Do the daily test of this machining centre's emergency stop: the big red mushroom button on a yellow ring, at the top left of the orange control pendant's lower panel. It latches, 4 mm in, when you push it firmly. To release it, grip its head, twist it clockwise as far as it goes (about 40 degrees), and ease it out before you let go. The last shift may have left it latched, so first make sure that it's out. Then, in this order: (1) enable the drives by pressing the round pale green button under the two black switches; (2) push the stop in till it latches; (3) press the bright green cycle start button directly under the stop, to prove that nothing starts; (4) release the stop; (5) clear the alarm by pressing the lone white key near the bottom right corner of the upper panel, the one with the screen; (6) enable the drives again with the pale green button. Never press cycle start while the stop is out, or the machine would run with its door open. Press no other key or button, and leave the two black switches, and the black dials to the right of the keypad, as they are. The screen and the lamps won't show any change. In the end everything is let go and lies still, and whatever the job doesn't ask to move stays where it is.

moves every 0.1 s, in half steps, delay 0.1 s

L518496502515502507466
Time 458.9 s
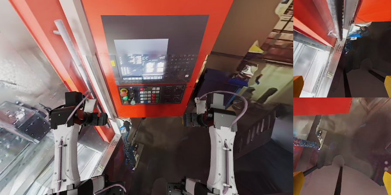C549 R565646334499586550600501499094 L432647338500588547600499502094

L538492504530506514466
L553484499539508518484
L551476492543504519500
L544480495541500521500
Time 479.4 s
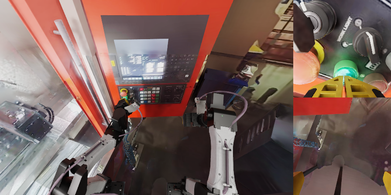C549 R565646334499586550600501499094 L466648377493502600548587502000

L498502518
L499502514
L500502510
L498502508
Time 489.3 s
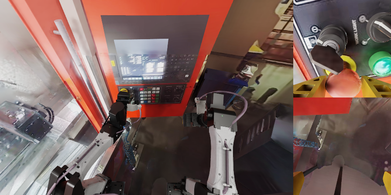C549 R565646334500586551600501499084 L465637376495502600482598497040

R485442521542498503460 L504500491500500502511
R481438514544498505460 L502500488
R478442516542498507460 L498496463502498500500
R476450517540498506475 L497492436
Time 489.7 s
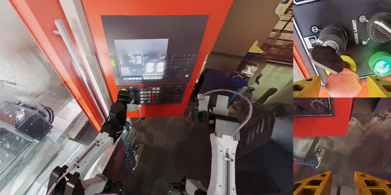C549 R565636339502571571600499499016 L465636375495501600482598498053

R476452519537496508492 L497500426503498484500
R474452519537496508500 L496518432500496469500
R475452521539496508500 L498544451496496458500
R473454521539496508500 L502556462494496452500
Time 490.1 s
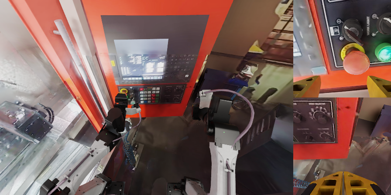C549 R563626344501550587600499499000 L466632366496497600492600502053

R475456521537496508500 L502562472494496448500
R475458523537496508500 L503558476497496444500
R478460526538496506500 L500546482498496461500
R482464529536498505500 L497534485497496477500
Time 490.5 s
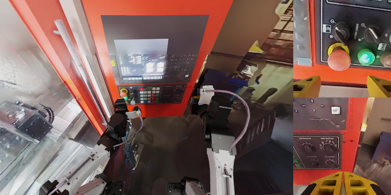C549 R560616349499525597600500501000 L468638363495499600516599502053

R483468533536498505500 L495524487498496489500
R486472540536500505500 L497522487497498495500
R491492545521500506500 L497522487
R494512548503502505500 L499522487
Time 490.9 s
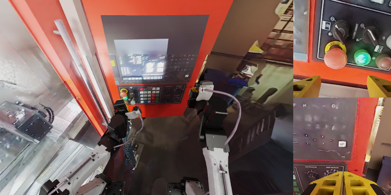C549 R557607356496499600600500504000 L468639362494499600524597502053

R498524549495502505500 L498524489
R497514542495502503500 L498524489
R498498530 L498524489
R498488518 L498524489
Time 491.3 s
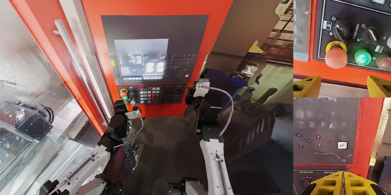C549 R557611364496502600600501504000 L468639362494499600524597503053

R498476512507502504500 L498524489
R498470512508502502500 L498524489
R497472514508502502500 L500520492
R496474518506502501500 L499512494
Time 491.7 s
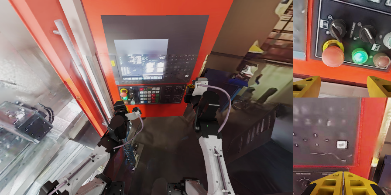C549 R557612366496502600600501504000 L467640361494500600524597502053

R496476518506502501500 L498508498
R496474511506502501500 L498506498
R497476504506502501500 L498506498
R498474500508502502500 L498504498
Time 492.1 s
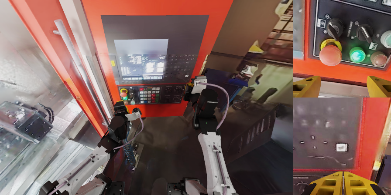C549 R557612369496503600600501504000 L467641361494500600524597501053

R498474500508500502500 L498504498
R496476499506500501500 L498504498
R496478499 L500506498
R496478499 L500506498
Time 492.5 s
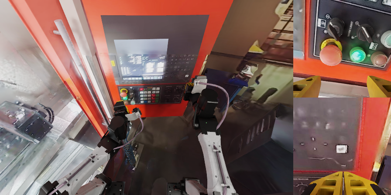C549 R557612369497501600600501503000 L467641361494501600524597501053

R496478499 L500504500
R496478499
R498478500
R496478499
R496480499
R498480500
R496480499
R496480499
R496480499
R496480499
R498480500
R498484500
R498492500
R498496500
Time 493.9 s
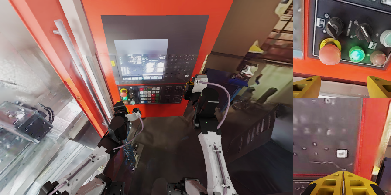C549 R557610369496500600600501504000 L467641361494501600523597501053

R498496500
R498496500
R498496500
R498496500
R500496500
R500496500
hold
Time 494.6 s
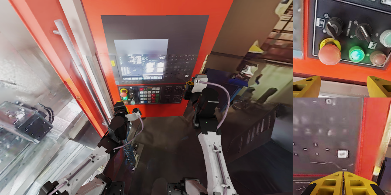C549 R556609369496500600600502504000 L467641361494501600523597501053

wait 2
R499504516
R496510530
R495510544
R498508547
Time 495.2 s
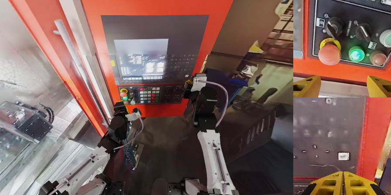C549 R556610372496500600600502504000 L467641361494501600523597501053

R500498531
R501494525
R499490522
R500492520
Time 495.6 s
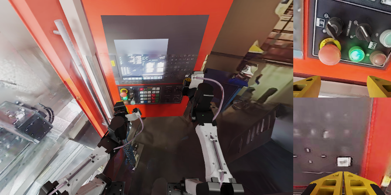C549 R555611378496501600600502504000 L467641361494501600523597501053

R498498518
R498498518
R499496516
R501496516
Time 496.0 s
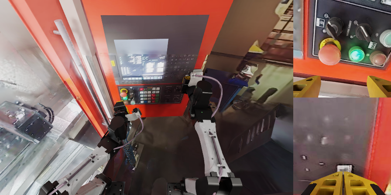C549 R555611381496501600600502504000 L467641361494501600523597501053

R501496516
R500496518
R501496516
R499496516
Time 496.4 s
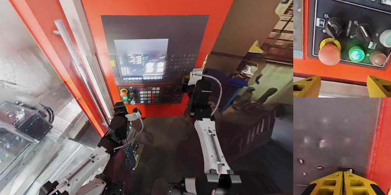C549 R555611382496501600600502504000 L467641361494501600523597501053

R499496516
R499496516
R501496516
R499496516
R499498516
R499496516
R501496516
R500496488 L511528498500500490460
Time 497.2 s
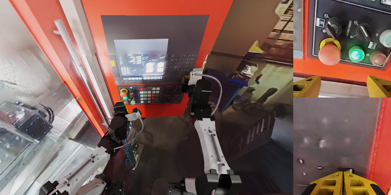C549 R555611382497501600600502503000 L467641361494501600523597501053

R502496460 L521556498500500480460
R504496433 L529580500500498471468
R503500437 L516560501499498477486
R506506434 L519554508499496473500
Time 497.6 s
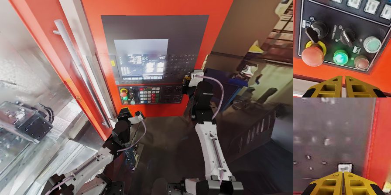C549 R555609377496499600600502504000 L472650360495501600532595501001

R507522438 L522544513503496468500
R506532440494498501500 L527552516501498467500
R505522458 L514542509499498477500
R507522465 L508518518499496485500
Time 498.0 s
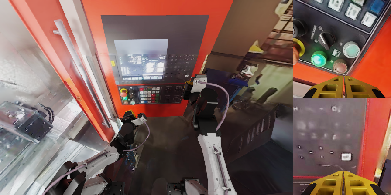C549 R555607365496496600600502504000 L476660362494502600546589501000

R507530469494500501500 L506502528502498492500
R507532469492500500500 L507496534503498495500
R508526471 L508480532505500495500
R509524477 L504468531508498493500
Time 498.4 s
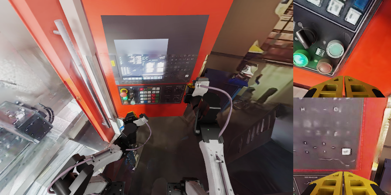C549 R555607361497497600600502504000 L478665364493505600546589499000

R507528485 L499466533509500494500
R504530489494498501500 L499470533508500493500
R504530489494498501500 L500472531507500495500
R505530487494498501500 L502470531507502495500
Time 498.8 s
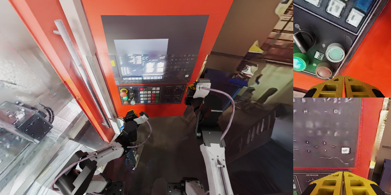C549 R555607359497497600600502503000 L477664367492504600547588500000

R506528489 L501470527507502495500
R506528493 L499468522507502495500
R505530497 L501468516507502495500
R504530499494498501500 L501470516507502495500
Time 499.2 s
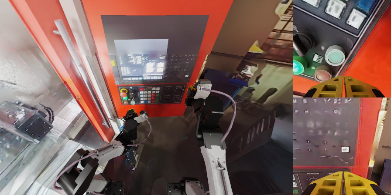C549 R555606358497497600600502503000 L477664369492504600547588500000

R505530497494498501500 L501472515507502495500
R505530497 L501472515507500495500
R505528497 L501472515507500495500
R504528499 L499472514507500495500
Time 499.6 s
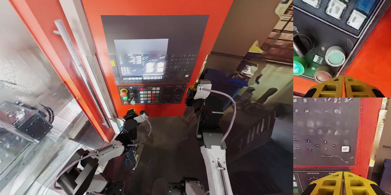C549 R555607357496497600600502504000 L478664369493504600547588499000

R504528499 L499470514507500495500
R504528499 L499470514507500495500
R504528499 L499470514507500495500
R504528499 L499470514507500495500
R504528499 L499470514507500495500
R504520499 L500476512507502495500
R502512498 L501486506
R500504498 L502496502
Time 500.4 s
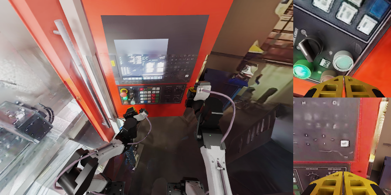C549 R556610357496499600600502504000 L477661371493502600549587502000

R500504498 L504498503
hold
R500504498
R500504498
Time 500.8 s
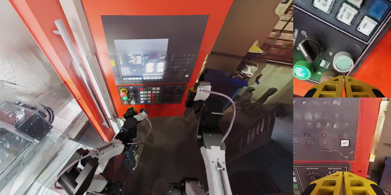C549 R556610357496499600600502504000 L478661371493502600549587502000

R500504498 L502496502
R502504498
R502504498
hold
hold
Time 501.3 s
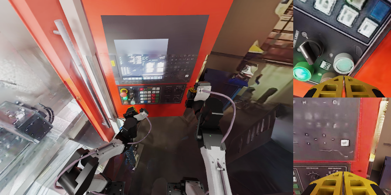C549 R556610357496499600600502504000 L478660371494501600549587502000

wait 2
L497498514
L495496523
L496496528
L499500524
L502502519
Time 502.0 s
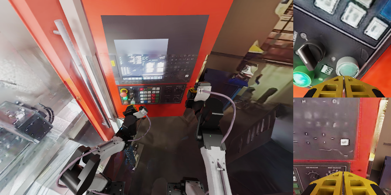C549 R556610357496499600600502504000 L477660375493501600550587503000

L503504515
L503500515
L501500516
L501500516
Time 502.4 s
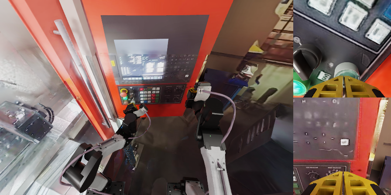C549 R556610357496499600600502504000 L477660378493501600549587502000

L501500515
L500500510
L500500510
L500500510
L500500510
L500500510
L500500510
L500500510
L500500510
L502500480
L504500450
L505500427
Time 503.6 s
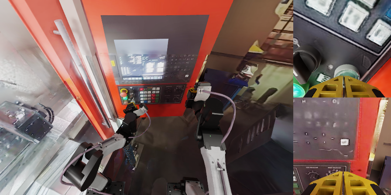C549 R556610357496499600600502504000 L477660378493501600549587502000

L496492409500498490500
L487488405498496481500
L480488408497494475500
L480492428499494477500
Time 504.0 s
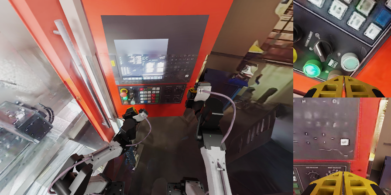C549 R556610357496499600600502504000 L478656366495501600554584502000

L471474424500494469500
L461460412498496463500
L468462428501496467500
L478476459505494475500
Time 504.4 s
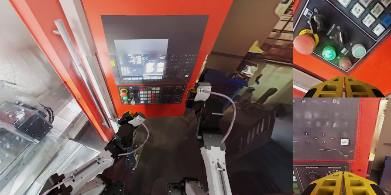C549 R556610357496499600600502504000 L474649354495502600566575502000

L493510486498496489500
L497522493494498499500
L499522494
L499518494
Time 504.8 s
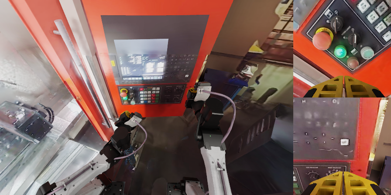C549 R556610357496499600600502504000 L472645352494500600572569505000

L499518494
L499518494
L500518492
L499518494
L499518494
L499518494
L499518494
L499518494
L499516494
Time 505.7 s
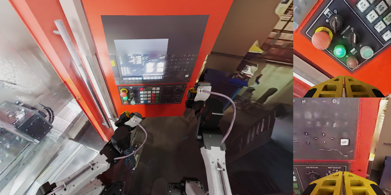C549 R556610357496499600600502504000 L472646352494500600572569504000

L499514494
L499512496
L497506495
L499504496
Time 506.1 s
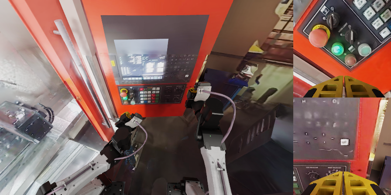C549 R556610357496499600600502504000 L473647351493502600571570504000

L498504498
L498502498
L498502498
L498502498
L498502498
L498502498
R500500500500500500540 L498502498500500500540
R500500502500500500540 L498502498500500500540
R500500502500500500540 L500502498500500500540
R500500500500500500540 L500500500500500500540
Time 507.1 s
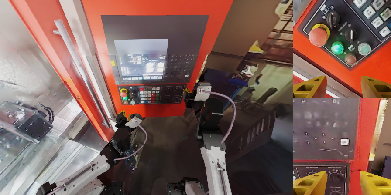C549 R556610357496499600600502504043 L472648351493502600571570504044

R500500500500500500540 L500500500500500500540
R500500500500500500527 L500500500500500500526
R500500500500500500511 L500500500500500500510
hold
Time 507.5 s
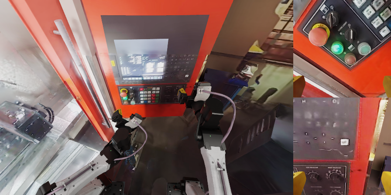C549 R556610357496499600600502504091 L472648351493502600571570504092

hold
hold
hold
hold
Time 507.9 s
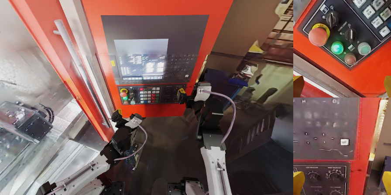C549 R556610357496499600600502504093 L472648351493502600571570504093

hold
hold
hold
hold
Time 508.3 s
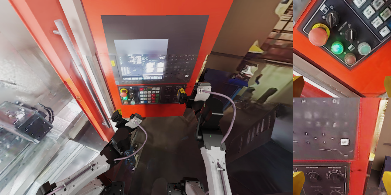C549 R556610357496499600600502504093 L472648351493502600571570504093

hold
hold
hold
hold
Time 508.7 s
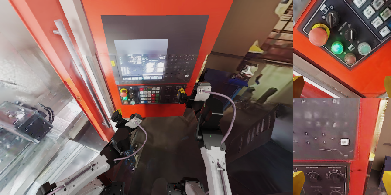C549 R556610357496499600600502504093 L472648351493502600571570504093

done
